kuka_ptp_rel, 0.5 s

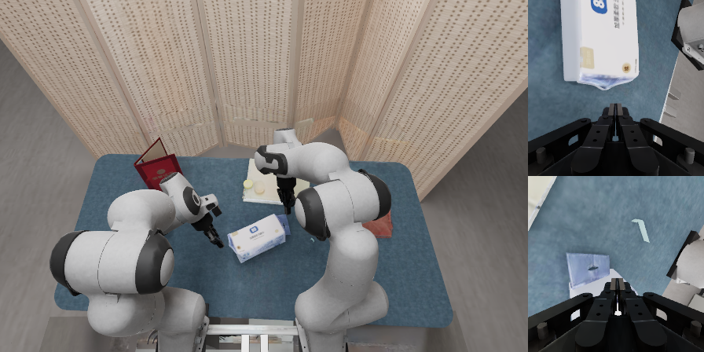R joints 9 19 5 -121 3 103 30, 392 -138 122, -60 -7 -80, -70 -44 56, 1. L joints -8 -9 2 -161 -35 123 38, 256 125 120, -40 -45 -80, -76 -32 56, 1. Camera -137 -27 1261, 52 -1 -86, -1 -100 1

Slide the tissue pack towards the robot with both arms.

R: PTP_REL {A1 0.19, A2 3.04, A3 0.32, A4 -2.21, A5 0.03, A6 5.25, A7 0.26}
R: GRIP(0.4)
L: PTP_REL {A1 -2.36, A2 7.08, A3 -0.92, A4 0.23, A5 -5.55, A6 6.16, A7 4.15}
L: GRIP(0.0)
